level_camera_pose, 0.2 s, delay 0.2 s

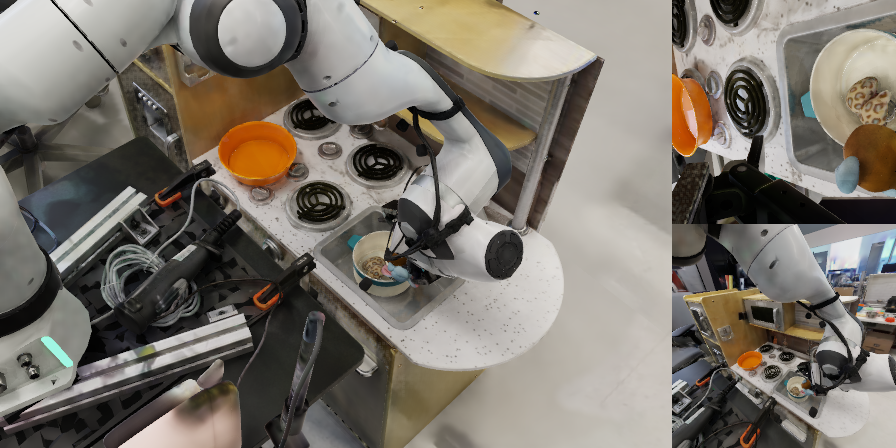R 100 980 771, -36 70 62, 40 72 -57, 88. Camera 1136, 0 77 64, 100 0 0
R525745443464570562540572443088

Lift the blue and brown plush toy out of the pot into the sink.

R526747441464571561535571439088
